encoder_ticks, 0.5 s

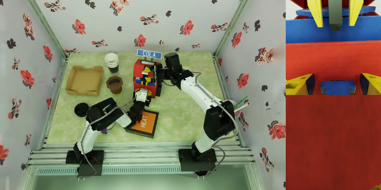R joints 23 94 76 -20 -32 104, 389 -36 247, 41 76 -51, -71 -9 -70, 31. L joints -54 124 46 72 -41 -3, 370 -22 100, 97 -23 -9, -23 -97 -1, 55. Camera -158 -15 985, 49 0 -87, -1 -100 -1
2313,3112,2918,1824,1686,3226,31,1431,3457,2577,2867,1585,2011,55

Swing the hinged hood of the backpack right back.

2313,3112,2918,1824,1686,3226,30,1429,3452,2572,2872,1584,2008,55
